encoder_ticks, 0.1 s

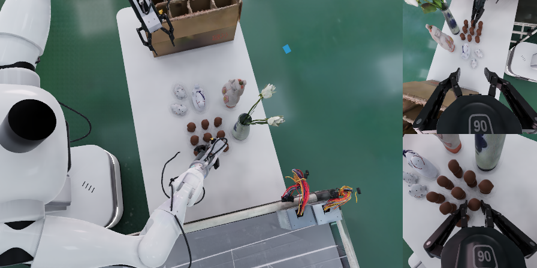R joints 90 -73 -97 62 -107 -34 101, 485 30 44, 29 44 -85, 64 -75 -17, 38. L joints -112 12 80 -44 62 93 14, 357 401 288, 26 -48 -84, -94 -31 -11, 69. Camera 404 -215 1333, 4 24 -97, 99 -15 0
3077,1216,950,2749,829,1667,3201,38,777,2181,2955,1553,2755,3102,2205,69

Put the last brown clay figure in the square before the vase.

3073,1218,948,2753,820,1669,3208,54,777,2181,2955,1553,2755,3102,2205,70
